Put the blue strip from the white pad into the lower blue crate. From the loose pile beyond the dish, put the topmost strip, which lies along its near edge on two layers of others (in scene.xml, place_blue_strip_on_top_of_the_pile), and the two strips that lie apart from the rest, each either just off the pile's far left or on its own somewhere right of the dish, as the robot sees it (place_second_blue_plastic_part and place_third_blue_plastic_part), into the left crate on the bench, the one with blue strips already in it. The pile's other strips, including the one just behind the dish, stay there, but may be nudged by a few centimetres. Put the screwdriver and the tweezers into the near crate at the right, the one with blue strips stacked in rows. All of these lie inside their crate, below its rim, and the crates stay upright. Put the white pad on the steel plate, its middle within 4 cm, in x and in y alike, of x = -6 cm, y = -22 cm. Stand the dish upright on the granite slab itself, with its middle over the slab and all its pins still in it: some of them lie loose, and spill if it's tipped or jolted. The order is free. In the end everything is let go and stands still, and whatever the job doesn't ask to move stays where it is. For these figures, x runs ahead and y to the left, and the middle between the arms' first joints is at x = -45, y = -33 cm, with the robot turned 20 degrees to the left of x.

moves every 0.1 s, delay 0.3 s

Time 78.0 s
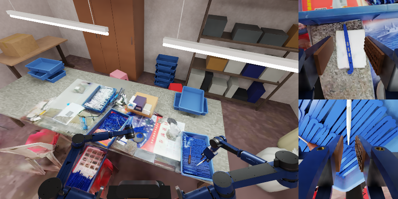C545 R628796358489599493550500414017 L435800412464591521551500586044

L499510500
L499507500
L500507500500500500487
L500507500500500500487
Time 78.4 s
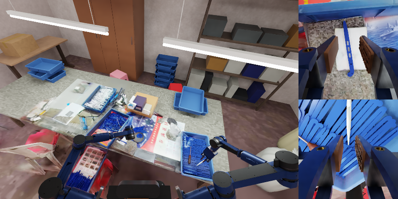C545 R628796358489599493550500414017 L435804413465591521550500586031

L500507499500500500492
L500506500
L500506500
L500505500
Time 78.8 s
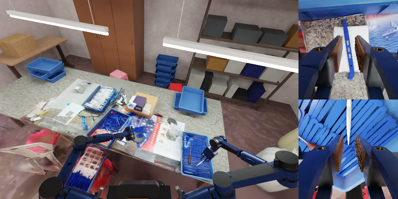C545 R628796358489599493550500414017 L435807413465591521550500586018

L500504500
L500504500
L500504500
L500503500
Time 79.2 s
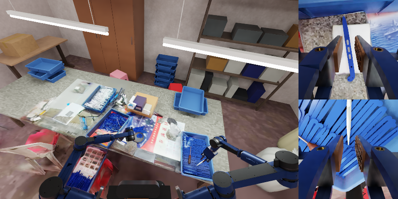C545 R628796358489599493550500414017 L435809413465591521550500586017

L500503500
L500503500
L500503500
L500502500
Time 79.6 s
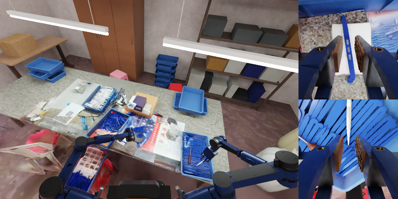C545 R628796358489599493550500414017 L435811413465591521550500586017

L500502500
L500503500
L500503500
L500502500
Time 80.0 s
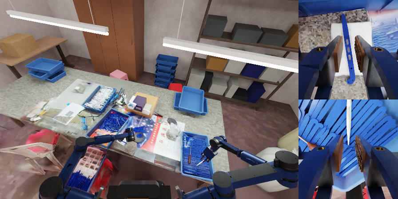C545 R628796358489599493550500414017 L435812413465591521550500586017

L500502499
L500502500
L500503500
L500502500
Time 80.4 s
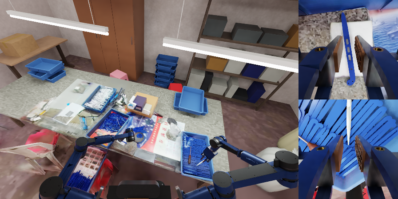C545 R628796358489599493550500414017 L435813413464591521550500586017

hold
hold
hold
hold
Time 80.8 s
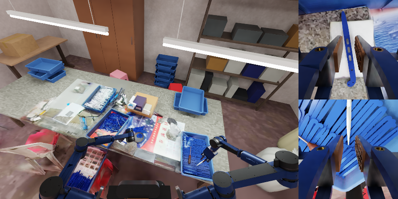C545 R628796358489599493550500414017 L435813413464591521550500586017

L500502500
L500505500
L500505499
L500504499
L500503500
L500502500
L500501500500499500495
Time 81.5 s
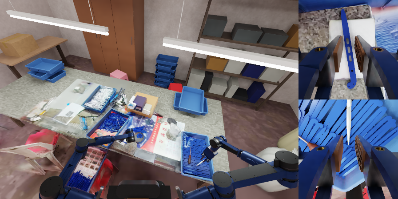C545 R628796358489599493550500414017 L435815413465591521550500586017

L500501500500499500495
L500500500500500500492
L500500500500500500493
L500500500500500500494
